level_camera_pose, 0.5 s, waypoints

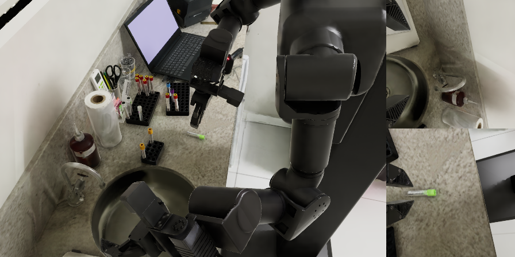R 11 855 802, -16 99 4, -37 -2 -93, 23. L -172 691 336, -69 58 44, 55 1 84, 103. Camera 932, 0 74 67, 100 0 0
R503714451484599504463498407023 L457673334431558544555501584103

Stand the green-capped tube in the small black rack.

R501729451484599506465500406025
